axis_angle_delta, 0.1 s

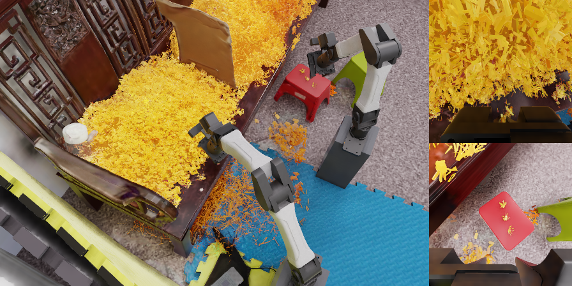R 242 -554 304, 30 -38 -87, -78 -62 0, 55. L 433 61 359, 31 -11 -94, -32 -95 0, 10. Camera 149 631 1592, 23 -45 -86, -89 -46 0

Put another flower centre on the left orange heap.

right position: 0.0 0.0 0.0; rotation: 0.69 0.72 -0.13 0.1; gripper: 5.4
left position: -0.2 -0.2 -0.1; rotation: -0.10 0.77 -0.63 0.5; gripper: 0.2
